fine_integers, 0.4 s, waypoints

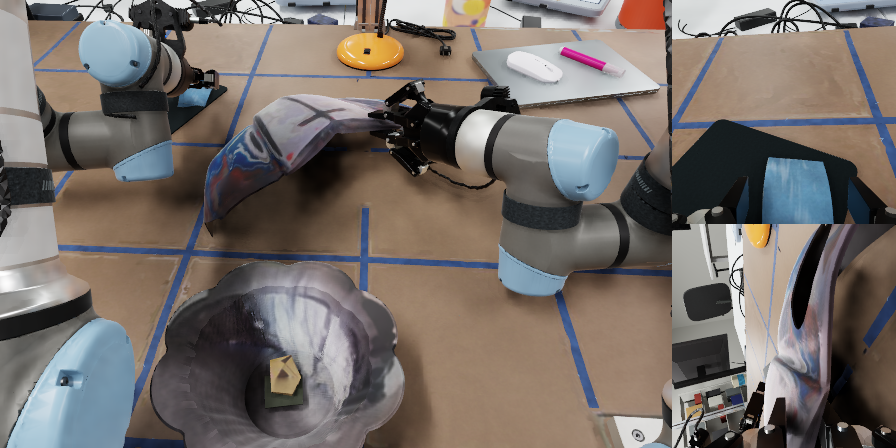R 507 -14 87, 67 66 -34, -33 -15 -93, 22. L 686 333 44, 81 7 -58, 3 -100 -7, 67. Camera -68 11 481, 68 5 -73, 6 -100 -1
50660,-1408,8654,-17461,8654,-4483,2175,68633,33280,4362,-27198,85,-14065,6730

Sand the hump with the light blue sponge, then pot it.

50660,-1408,8654,-17494,8718,-4468,33,70539,33529,1679,-27219,180,-14102,6665
